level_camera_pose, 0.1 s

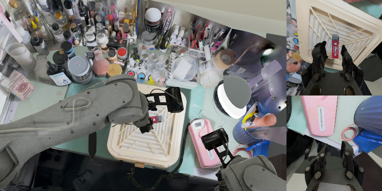R 257 973 82, 8 98 17, 91 -14 39, 41. L 15 941 223, 25 97 4, 17 0 -98, 44. Camera 1027, 0 95 30, 100 0 0
R564743270508598517591486539041 L504735306525597504517500402044

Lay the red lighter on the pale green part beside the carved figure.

R564743270508598517591486539042 L504735306525597504517500402002
